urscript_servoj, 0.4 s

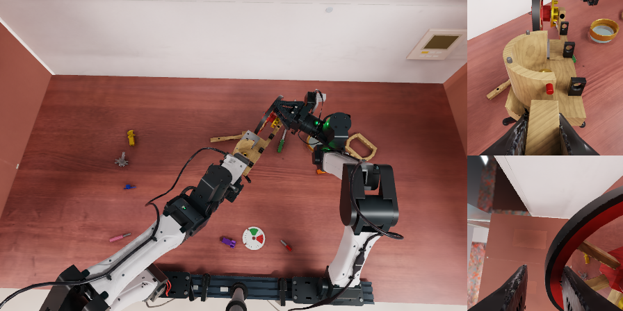R joints 0 124 66 66 -58 94, 507 -94 209, 50 86 7, 8 4 -100, 29. L joints -39 73 43 -5 -10 2, 313 27 184, 73 -38 -57, -53 -84 -12, 20. Camera 47 17 934, 38 2 -93, 4 -100 -1
servoj([0.0074, 2.1579, 1.1526, 1.1451, -1.0199, 1.6371]) # right
rq_move(176) # right
servoj([-0.6813, 1.2813, 0.7426, -0.0931, -0.1725, 0.0389]) # left
rq_move(200) # left

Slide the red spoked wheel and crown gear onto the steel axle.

servoj([-0.0045, 2.1467, 1.1238, 1.1652, -1.0227, 1.6634]) # right
rq_move(173) # right
servoj([-0.6825, 1.2793, 0.7441, -0.0895, -0.1563, 0.0329]) # left
rq_move(255) # left
